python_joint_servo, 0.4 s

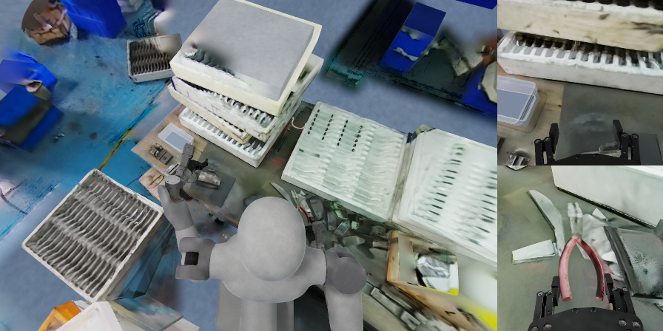R joints -59 12 3 -113 5 -8 12, 233 -214 24, 85 25 -47, 28 -96 0, 56. L joints 1 10 -25 -115 23 52 -58, 469 335 197, 79 -20 -57, -25 -97 -2, 71. Camera -39 59 1312, 40 2 -92, 7 -100 0
right.servo_j([-1.023, 0.203, 0.049, -1.966, 0.082, -0.148, 0.204])
right.gripper.move(0.056)
left.servo_j([0.014, 0.182, -0.435, -2.007, 0.397, 0.913, -1.015])
left.gripper.move(0.071)

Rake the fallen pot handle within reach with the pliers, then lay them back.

right.servo_j([-1.016, 0.162, 0.011, -2.073, 0.303, -0.132, 0.300])
right.gripper.move(0.015)
